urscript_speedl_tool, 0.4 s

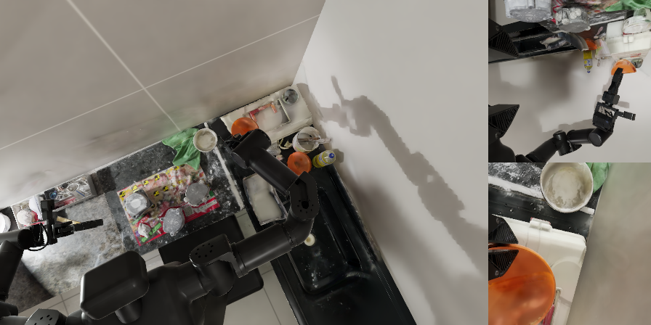R -38 1277 284, -5 92 39, 79 -20 58, 6. L -583 1234 -70, 99 3 17, 4 -100 -8, 54. Camera 1490, 0 99 14, 100 0 0

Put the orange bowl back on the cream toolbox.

speedl(in_tool([-0.015, 0.112, 0.020, -0.05, -0.03, 0.10]), a=5) # right
rq_move(255) # right
speedl(in_tool([0.000, 0.000, 0.000, 0.00, 0.00, 0.00]), a=5) # left
rq_move(119) # left
